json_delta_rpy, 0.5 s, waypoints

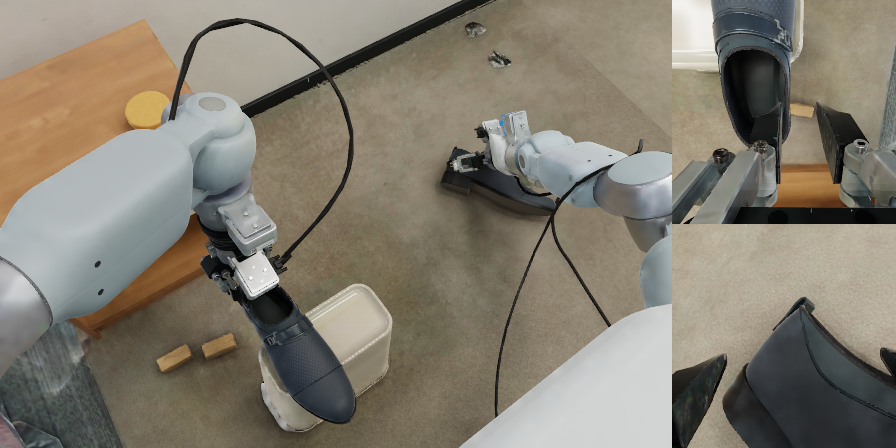R 567 -592 72, 59 -3 -80, -21 -97 -12, 97. L 419 38 432, -19 11 -98, -2 99 12, 22. Camera 121 86 1202, 37 -26 -89, -56 -83 0

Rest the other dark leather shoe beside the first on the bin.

{"right": {"position": {"x": -21.0, "y": 23.7, "z": 10.2}, "rotation": {"roll": -0.7, "pitch": 1.6, "yaw": 8.4}, "grip": 0.75}, "left": {"position": {"x": 0.0, "y": 0.1, "z": -0.2}, "grip": 0.23}}
